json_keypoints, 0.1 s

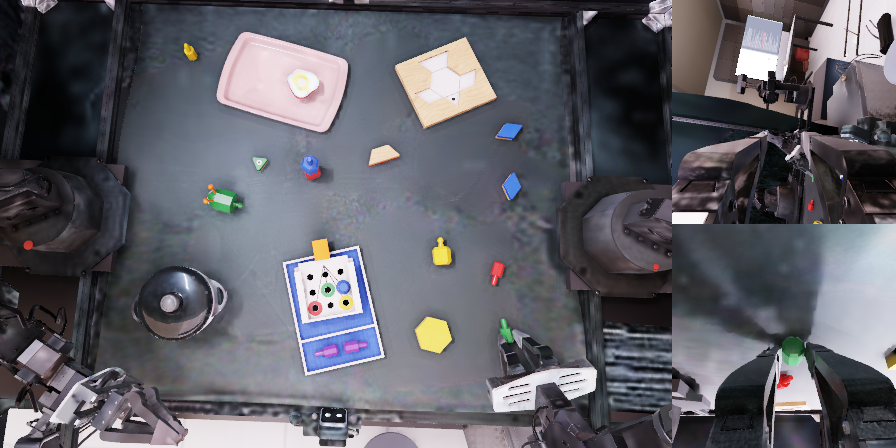R -177 -285 15, 49 12 -86, -24 97 -1, 16. L -282 188 202, -49 -87 -5, -14 13 -98, 29. Camera -104 4 708, 15 1 -99, 4 -100 0
{"right": {"points": [-236.4, -299.2, 118.3, -172.8, -302.5, 15.0, -181.6, -267.5, 14.8]}, "left": {"points": [-223.1, 292.0, 207.0, -285.8, 191.0, 177.7, -278.8, 184.6, 225.4]}}

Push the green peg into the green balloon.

{"right": {"points": [-234.8, -296.8, 133.8, -174.9, -295.9, 28.9, -181.1, -269.5, 29.1]}, "left": {"points": [-223.1, 292.2, 206.7, -285.8, 191.2, 177.0, -278.8, 184.7, 225.5]}}
